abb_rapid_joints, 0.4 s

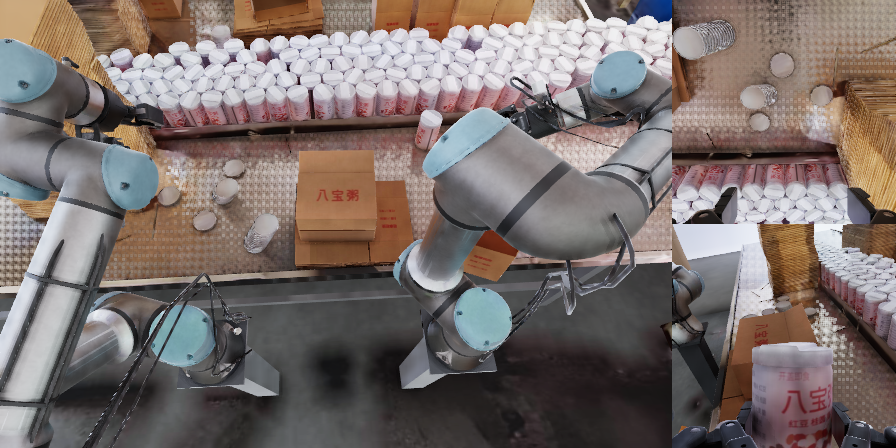R joints 37 -91 103 -55 -58 36, 388 -357 288, 4 82 -57, 98 -15 -14, 65. L joints 72 -127 113 -104 -81 -15, 371 373 423, 50 1 -87, 0 100 1, 88. Camera -190 -13 1020, 47 0 -88, -5 -100 -2
T_ROB_R: MoveAbsJ [37.3,-90.6,103.1,-54.5,-57.8,36.0], vmax, fine, tool0;
T_ROB_R: g_MoveTo 65.3;
T_ROB_L: MoveAbsJ [72.4,-127.1,112.9,-103.9,-80.8,-15.0], vmax, fine, tool0;
T_ROB_L: g_MoveTo 87.6;

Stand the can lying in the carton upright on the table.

T_ROB_R: MoveAbsJ [41.5,-70.4,98.0,-51.5,-49.4,20.7], vmax, fine, tool0;
T_ROB_R: g_MoveTo 25.2;
